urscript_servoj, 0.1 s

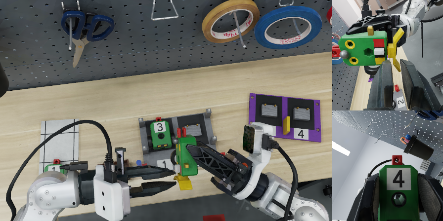R joints -16 -28 26 -6 91 16 38, 242 7 251, 49 79 36, 45 12 -88, 40. L joints -23 50 -24 1 -27 -36 -59, 204 43 225, 4 -99 -13, -90 2 -44, 11. Camera 107 55 787, 35 -3 -94, -10 -100 0
servoj([-0.2858, -0.4822, 0.4606, -0.0997, 1.5835, 0.2706, 0.6667]) # right
rq_move(130) # right
servoj([-0.4042, 0.8676, -0.4159, 0.0126, -0.4663, -0.6324, -1.0316]) # left
rq_move(220) # left

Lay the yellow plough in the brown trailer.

rq_move(165) # right
servoj([-0.4084, 0.8582, -0.4243, 0.0030, -0.4500, -0.6195, -1.0196]) # left
rq_move(221) # left
